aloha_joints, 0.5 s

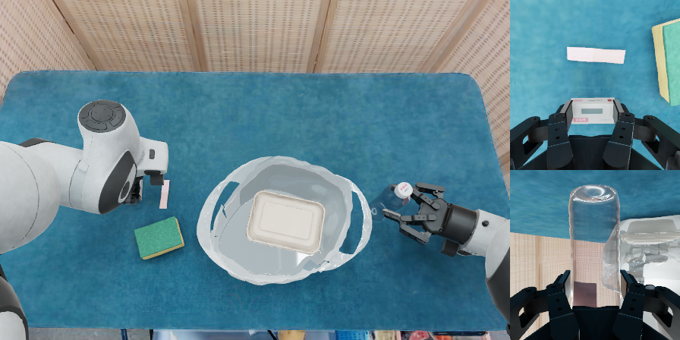R joints -6 37 -31 -129 84 82 -29, 471 -309 102, 39 90 -21, -92 40 0, 53. L joints -11 17 13 -140 11 155 30, 481 292 52, -2 14 -99, -99 -13 0, 46. Camera 217 -9 848, 38 2 -92, 7 -100 1
[-0.187, 0.302, 0.231, -2.437, 0.187, 2.710, 0.519, 0.55, -0.101, 0.644, -0.541, -2.247, 1.472, 1.433, -0.504, 0.62]

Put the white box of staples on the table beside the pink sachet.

[-0.156, 0.361, 0.216, -2.426, 0.171, 2.768, 0.593, 0.08, -0.101, 0.644, -0.541, -2.247, 1.472, 1.433, -0.504, 0.15]
